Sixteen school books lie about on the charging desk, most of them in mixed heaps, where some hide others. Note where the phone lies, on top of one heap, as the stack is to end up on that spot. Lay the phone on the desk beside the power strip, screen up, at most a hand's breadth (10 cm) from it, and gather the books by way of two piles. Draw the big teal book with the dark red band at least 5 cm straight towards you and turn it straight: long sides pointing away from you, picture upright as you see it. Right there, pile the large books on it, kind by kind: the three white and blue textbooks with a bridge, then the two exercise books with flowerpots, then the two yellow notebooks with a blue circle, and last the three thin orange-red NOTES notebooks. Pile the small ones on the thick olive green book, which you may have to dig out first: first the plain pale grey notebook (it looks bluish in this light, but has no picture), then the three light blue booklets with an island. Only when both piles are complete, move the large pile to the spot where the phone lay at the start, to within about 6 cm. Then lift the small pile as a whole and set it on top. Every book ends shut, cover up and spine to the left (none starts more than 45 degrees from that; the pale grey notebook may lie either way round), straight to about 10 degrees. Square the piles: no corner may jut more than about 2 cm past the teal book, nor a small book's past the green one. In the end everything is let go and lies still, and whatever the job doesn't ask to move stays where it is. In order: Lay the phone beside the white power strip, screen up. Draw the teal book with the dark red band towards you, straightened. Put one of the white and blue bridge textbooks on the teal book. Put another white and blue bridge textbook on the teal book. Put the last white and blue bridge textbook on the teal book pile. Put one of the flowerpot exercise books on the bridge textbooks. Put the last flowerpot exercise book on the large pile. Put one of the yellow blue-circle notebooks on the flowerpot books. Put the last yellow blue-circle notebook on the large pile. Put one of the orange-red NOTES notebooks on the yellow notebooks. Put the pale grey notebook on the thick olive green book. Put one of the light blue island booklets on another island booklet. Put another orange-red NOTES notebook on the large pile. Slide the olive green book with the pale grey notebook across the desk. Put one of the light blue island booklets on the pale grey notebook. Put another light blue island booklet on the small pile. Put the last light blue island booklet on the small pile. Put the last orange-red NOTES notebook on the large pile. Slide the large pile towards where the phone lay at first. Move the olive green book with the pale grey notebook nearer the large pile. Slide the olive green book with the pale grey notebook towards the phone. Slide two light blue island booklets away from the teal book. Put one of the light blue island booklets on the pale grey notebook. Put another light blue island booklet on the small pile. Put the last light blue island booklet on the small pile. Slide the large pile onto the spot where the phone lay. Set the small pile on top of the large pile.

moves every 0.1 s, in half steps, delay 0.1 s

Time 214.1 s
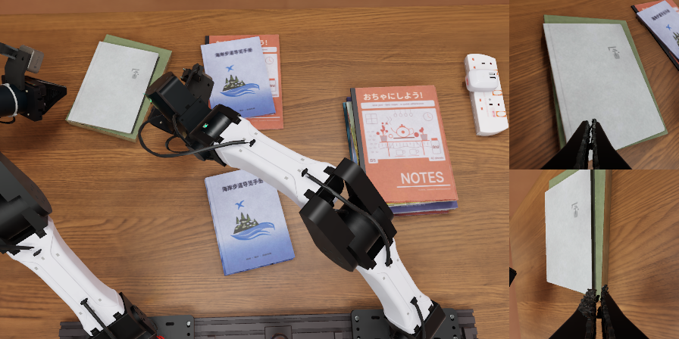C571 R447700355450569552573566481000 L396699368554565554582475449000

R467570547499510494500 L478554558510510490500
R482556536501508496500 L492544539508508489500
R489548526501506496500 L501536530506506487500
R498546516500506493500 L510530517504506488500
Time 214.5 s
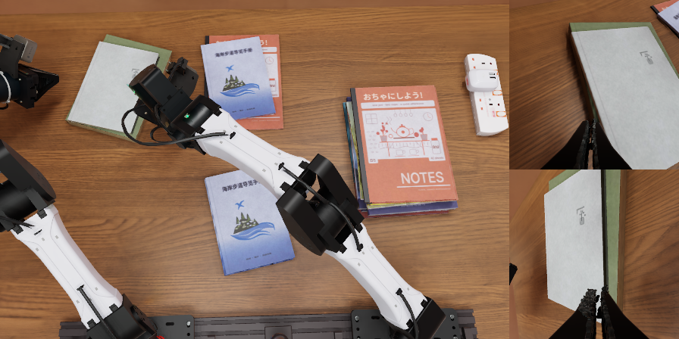C571 R442703359450569553572567481000 L392702374554565554581477447000

R505546511499506492500 L515530510504506488500
R509548509499506492500 L517530507502504487500
R509548509499506492500 L518532505502504487500
R509548509499506492500 L518532505502504487500
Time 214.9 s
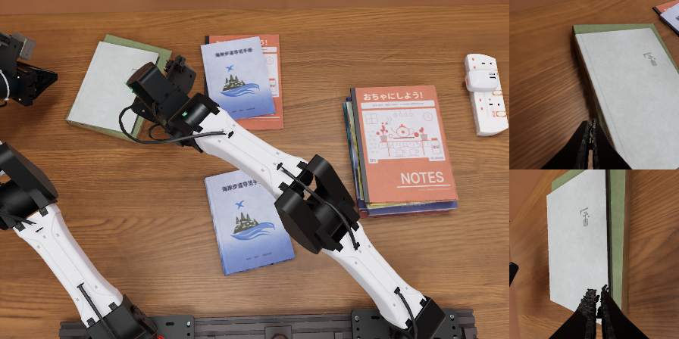C571 R442702359450569553572567481000 L391702375553564555581478446000

R509548509499506492500 L520532502500504486500
R510544507499506492500 L519528501500504486500
R508526506501506496500 L514526500498504489500
R504506505 L510520500497504493500
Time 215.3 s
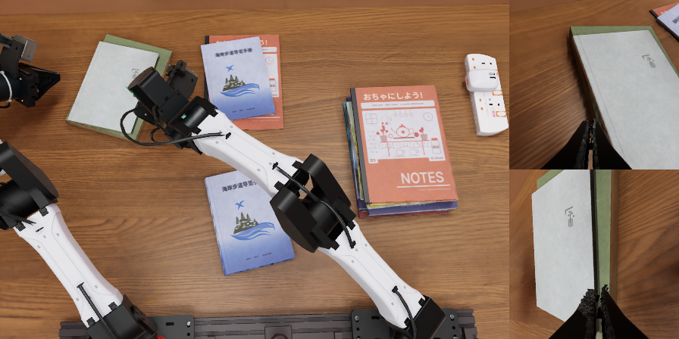C571 R443709360454571553574564479000 L393706375558561554579472446000

R500496503 L505506503
L501486506505502503500
L499480504507500505500
L499484502
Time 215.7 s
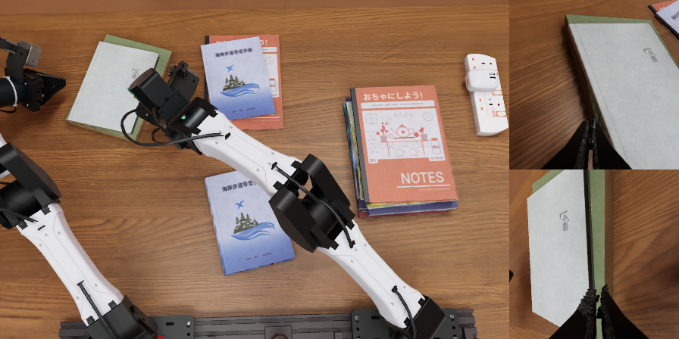C571 R443709360455571554574564478000 L393709375559560553579472445000

L501478498
L499468502
L499472502
L497482500
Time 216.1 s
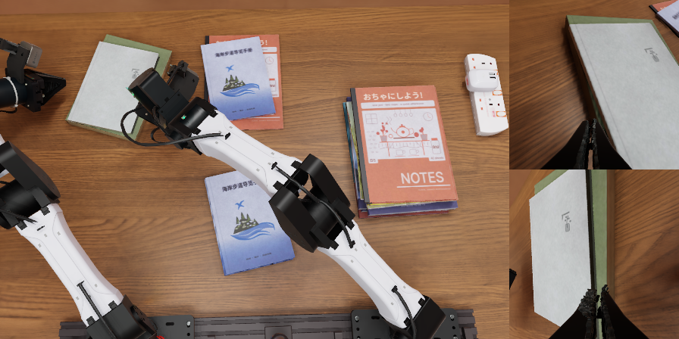C571 R443709360454571554574564478000 L393706375558560554579474445000

hold
L500512497
L501516498
L501514498
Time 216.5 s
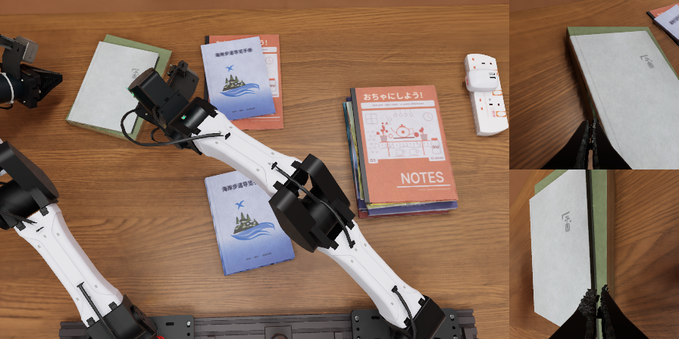C571 R443709360455571554574564478000 L393705375558560555579474444000

L500514497
L500512497
L500510500
L500508500
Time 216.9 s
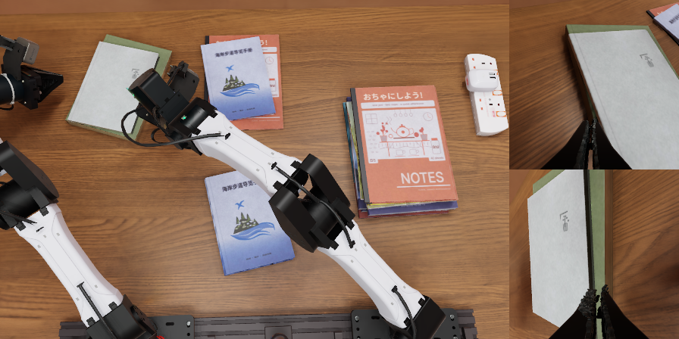C571 R443709360455571554574564478000 L393705375558560554579473445000

L497506500
L497506500
L499504502
R498512499 L500520503
R497528500 L500536503
R497546500 L504554498
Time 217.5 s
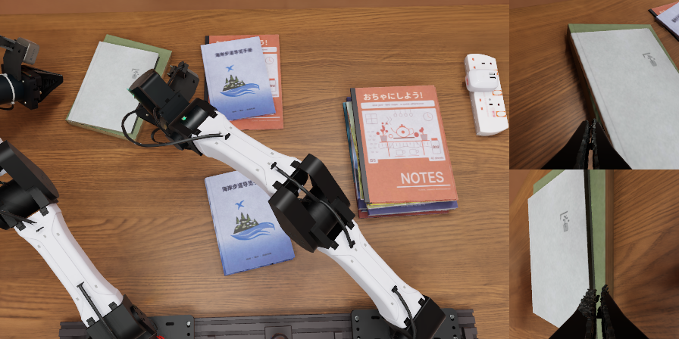C571 R442710361454570555573565479000 L393709375558561555579475445000

R497558500 L505558496
R498570499 L506550495
R502584497495500494500 L505542496
R503584495493500493500 L506534495
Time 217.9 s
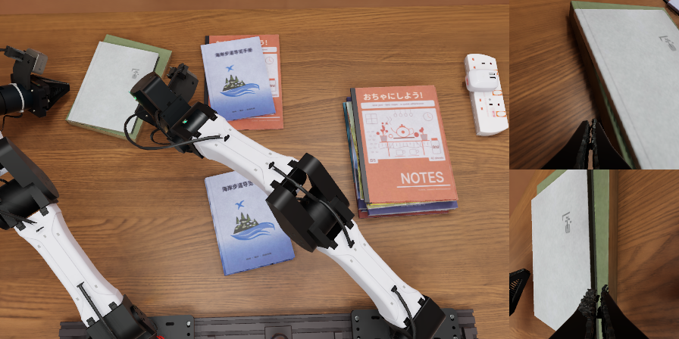C571 R441714362452568556572567480000 L393717375558561555579474445000

R505574493493500493500 L506526499
R503556495495500494500 L506518499
R502542497496500495500 L506512499
R504538498 L507512497
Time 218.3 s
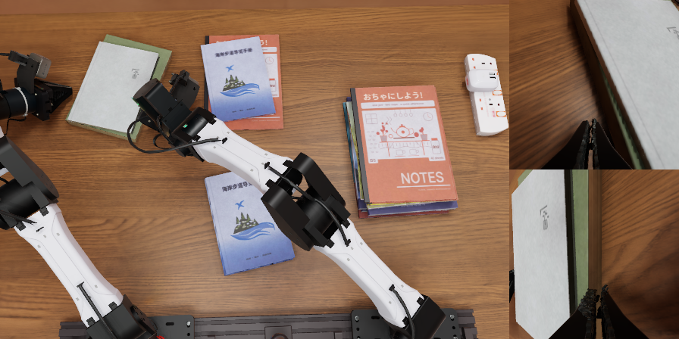C571 R441718361453569555572566479000 L393719375557561555580474445000

R504536498 L507510497
R504538498 L506508499
R504538498 L506506499
R502532497 L506506499
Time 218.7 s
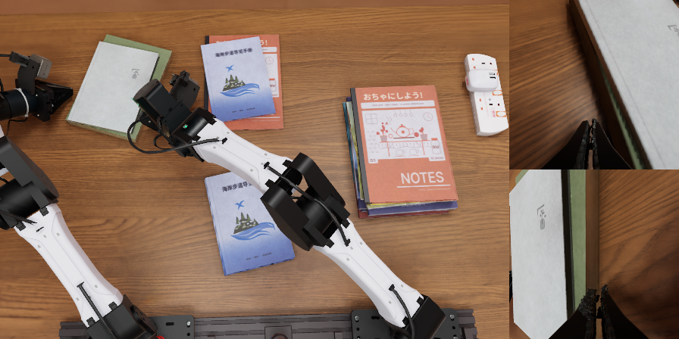C571 R442721361454570554573564478000 L393719374558561555580474445000

R501516498 L504506501
L503504500
R498494503
R499494502
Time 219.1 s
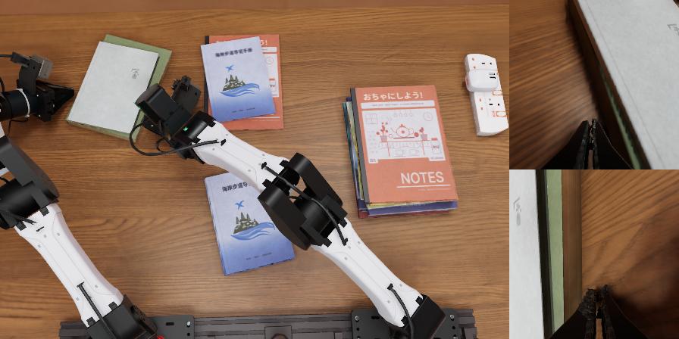C571 R442723361455571554574564478000 L394719374558561554579473445000

R499494502
R499494502
R499494502
R499494502
R499494502
R499494502
R499494502
R491494506 L511500498
R481494509 L520500497
R474498499498496503500 L533500494499504494500
R472510485495492504500 L541492494497504493500
R468508473494488505500 L548496495495506489500
